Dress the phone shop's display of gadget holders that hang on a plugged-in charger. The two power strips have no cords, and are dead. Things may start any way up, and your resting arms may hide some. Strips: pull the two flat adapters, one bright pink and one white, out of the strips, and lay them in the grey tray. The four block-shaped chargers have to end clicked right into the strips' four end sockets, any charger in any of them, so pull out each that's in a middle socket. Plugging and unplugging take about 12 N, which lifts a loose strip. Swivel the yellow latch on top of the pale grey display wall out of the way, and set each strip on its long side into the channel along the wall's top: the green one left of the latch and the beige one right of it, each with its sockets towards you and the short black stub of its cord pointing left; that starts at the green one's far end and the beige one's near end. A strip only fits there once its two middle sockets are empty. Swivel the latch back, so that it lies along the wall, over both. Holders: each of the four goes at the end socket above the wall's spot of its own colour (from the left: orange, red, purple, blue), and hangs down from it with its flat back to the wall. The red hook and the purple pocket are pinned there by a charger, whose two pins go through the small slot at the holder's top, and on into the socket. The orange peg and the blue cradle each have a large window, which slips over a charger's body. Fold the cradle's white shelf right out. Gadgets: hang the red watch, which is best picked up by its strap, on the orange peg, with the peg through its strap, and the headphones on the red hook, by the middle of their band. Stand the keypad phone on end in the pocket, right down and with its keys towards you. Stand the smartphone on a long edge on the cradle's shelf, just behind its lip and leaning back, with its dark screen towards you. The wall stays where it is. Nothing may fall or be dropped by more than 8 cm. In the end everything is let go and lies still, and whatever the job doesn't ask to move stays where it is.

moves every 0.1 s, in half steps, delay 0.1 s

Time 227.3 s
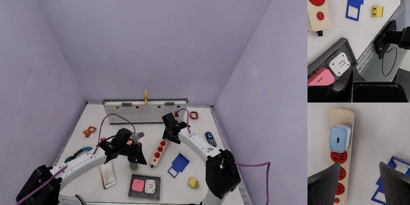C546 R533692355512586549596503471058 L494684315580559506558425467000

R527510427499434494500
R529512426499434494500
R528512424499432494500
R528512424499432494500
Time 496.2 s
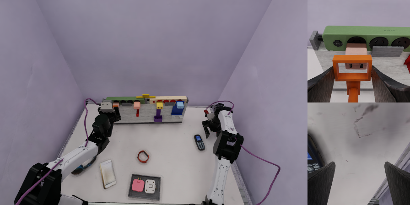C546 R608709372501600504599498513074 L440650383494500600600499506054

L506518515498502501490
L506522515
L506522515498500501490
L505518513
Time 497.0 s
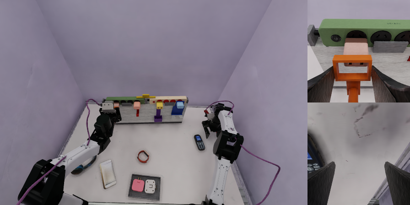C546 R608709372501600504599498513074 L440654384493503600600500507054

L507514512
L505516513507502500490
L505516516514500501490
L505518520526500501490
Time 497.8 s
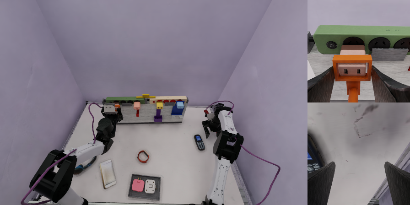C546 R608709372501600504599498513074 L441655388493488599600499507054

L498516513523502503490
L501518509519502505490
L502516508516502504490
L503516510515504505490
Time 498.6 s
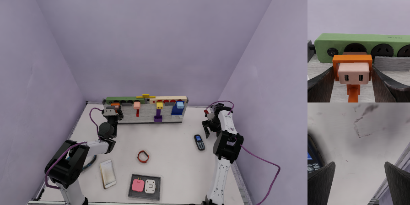C546 R608709372501600504599498513074 L440655392493471595600498507054

L501510518
L502510520
L501508518502502503490
L502508515
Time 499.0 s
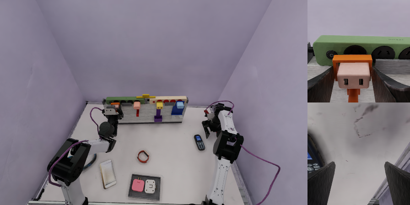C546 R608709372501600504599498513074 L440655394492469595600498507054

L502510511
L501512506
L503514505
L503512505
L503512505
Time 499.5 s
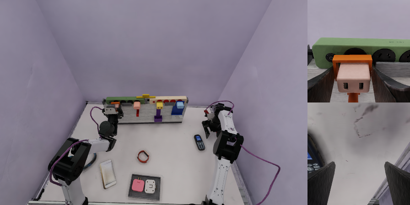C546 R608709372501600504599498513074 L440655395493469595600498507054

L503512505
L502508503
L503508501
L503508501
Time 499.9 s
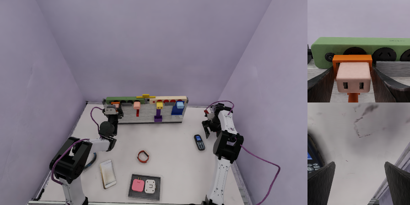C546 R608709372501600504599498513074 L440655395493468594600499507054

L503508501
L503506501
L503508501
L503506501
L503506501
L503506501
L503506501
L503506501
L503506501
L502506499
L503506501
L502506499
L502506499
L500506500
L500506500
L501506502498502501523
L501506502498502501523
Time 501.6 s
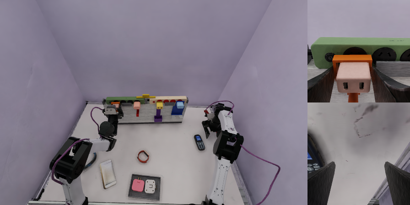C546 R608709372501600504599498513074 L440655395493468594600499507054

L501506502498502501522
L508500498
L508496486
L508500477501502497500
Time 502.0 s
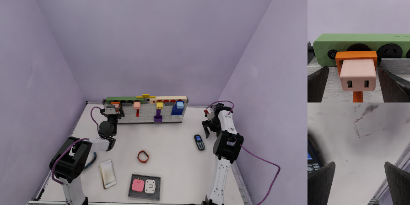C546 R608709372501600504599498513074 L439657396493470595600501508076

L511510452495504499500
L513512430492504498500
L517506414486504499500
L518488411484504500500
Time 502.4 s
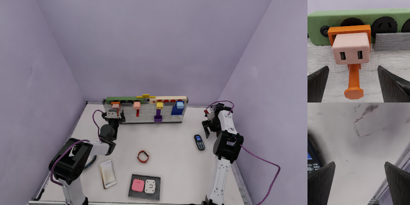C546 R608709372501600504599498513074 L441665390496479598600504505075

L522488423477506504500
L525504435467506507500
L526526446459506512500
L528544449452508516500
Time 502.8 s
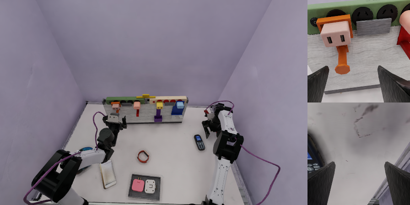C546 R608709372501600504599498513074 L447664379505490599600508496075

L530554448448508518500
L531550450448508518500
L535536452450510517500
L538524453454510517500
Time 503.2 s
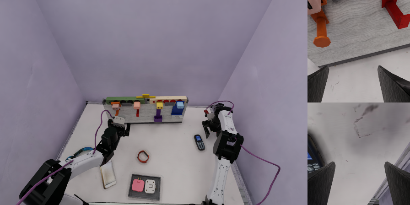C546 R608709372501600504599498513074 L454675372511518598598516486075

L538520453454512517500
L538522450454512517500
L536524449454512517500
L536526449454512517500
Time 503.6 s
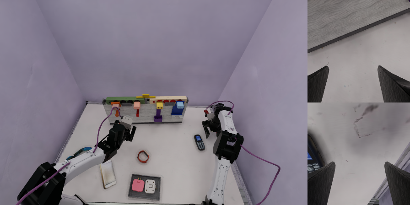C546 R608709372501600504599498513074 L461680365517543589594520473075

L535534448451512519500
L537542448449512520500
R492498502 L535546445448512523500
R484498500498498501500 L534546443450512522500
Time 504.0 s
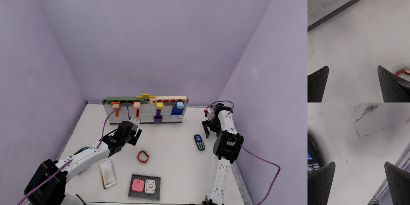C546 R608709372501600504599498513074 L468686358519565574589520459075

R471496498 L533542444450512522500
R460494498496500500500 L533538444452512521500
R441492497 L533536444452512521500
R424488496494498501500 L533536442452514521500
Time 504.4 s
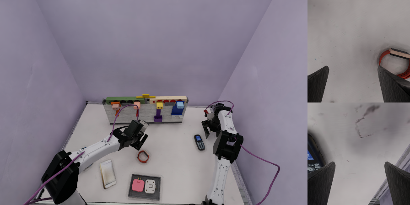C546 R607709372501600504599498513074 L475693350517583553583516447075

R413488493494498501500 L533534442450514522500
R411486486491500501500 L532532443452514521500
R433486481493502500500 L516520456464510518500
R446488483493504500500 L513518458470508515500
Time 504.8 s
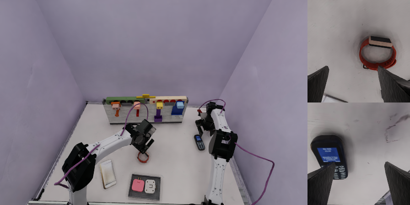C546 R595709373500600502599499515074 L482700343513595529577509437075

R458492480495504499500 L509514463474508515500
R465494483495504499500 L514512471476508514500
R469494483 L510508478483506510500
R472494488 L505508481486504508500
